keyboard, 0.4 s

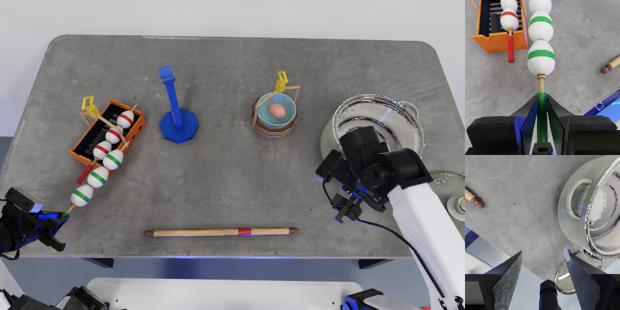R 285 672 249, 20 96 21, 62 -29 73, 57. L -382 741 209, 30 80 52, 85 2 -52, 13. Camera 852, 2 89 45, 100 -2 0

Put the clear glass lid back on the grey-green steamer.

R> d6 f1 e2 L> a10 f1 w3 q1 x13
